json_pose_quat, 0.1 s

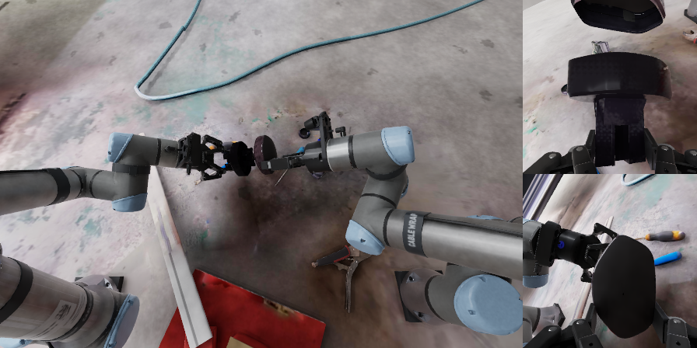R 345 -32 233, 15 81 -56, 46 -56 -69, 60. L 401 89 140, 13 -83 -55, -97 1 -25, 52. Camera 78 -1 785, 39 -1 -92, -2 -100 0
{"right": {"position": [0.345, -0.032, 0.233], "rotation": [0.432, -0.866, -0.178, -0.177], "gripper": 0.060}, "left": {"position": [0.401, 0.089, 0.140], "rotation": [0.252, 0.575, -0.665, 0.405], "gripper": 0.052}}

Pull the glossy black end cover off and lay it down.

{"right": {"position": [0.345, -0.035, 0.235], "rotation": [0.433, -0.867, -0.177, -0.175], "gripper": 0.019}, "left": {"position": [0.401, 0.091, 0.139], "rotation": [0.252, 0.576, -0.664, 0.404], "gripper": 0.012}}
